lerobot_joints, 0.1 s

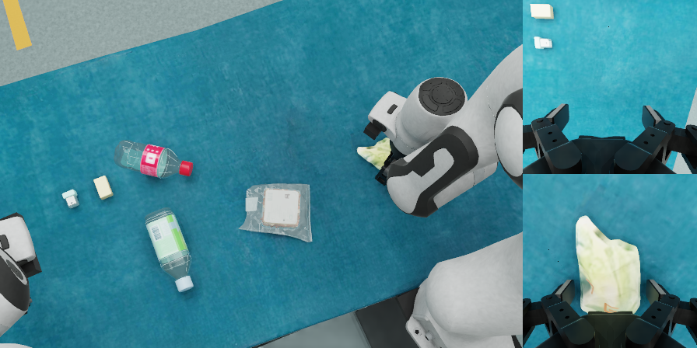R joints -20 9 6 -170 -23 178 -64, 306 -292 9, 0 0 -100, 46 -89 0, 85. L joints 15 -20 14 -156 7 138 67, 339 433 188, 0 1 -100, -100 -2 0, 85. Camera 60 100 1191, 27 -10 -96, -39 -92 -1
{"right_j1.pos": -20.5, "right_j2.pos": 8.7, "right_j3.pos": 6.1, "right_j4.pos": -169.5, "right_j5.pos": -22.6, "right_j6.pos": 178.1, "right_j7.pos": -64.0, "right_grip.pos": 100, "left_j1.pos": 15.0, "left_j2.pos": -19.5, "left_j3.pos": 13.6, "left_j4.pos": -156.4, "left_j5.pos": 7.4, "left_j6.pos": 137.6, "left_j7.pos": 66.8, "left_grip.pos": 100}

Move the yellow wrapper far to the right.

{"right_j1.pos": -20.8, "right_j2.pos": 8.7, "right_j3.pos": 6.4, "right_j4.pos": -169.5, "right_j5.pos": -23.0, "right_j6.pos": 178.1, "right_j7.pos": -63.7, "right_grip.pos": 100, "left_j1.pos": 16.2, "left_j2.pos": -24.5, "left_j3.pos": 14.7, "left_j4.pos": -159.1, "left_j5.pos": 8.5, "left_j6.pos": 134.8, "left_j7.pos": 69.5, "left_grip.pos": 100}
